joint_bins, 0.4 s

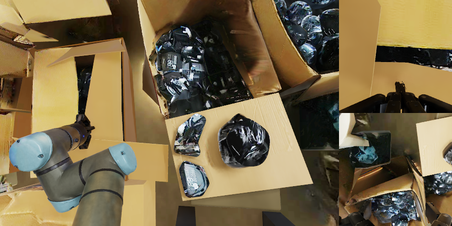R joints 44 -126 111 -96 -70 -40, 378 -285 610, 48 1 -88, 2 100 2, 87. L joints 113 -68 118 -155 -85 112, 468 590 228, 21 18 -96, 98 2 21, 1. Camera 454 196 847, 12 12 -99, 1 -99 -12

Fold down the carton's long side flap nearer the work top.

128 128 128 128 128 128 253 129 88 125 170 127 129 157
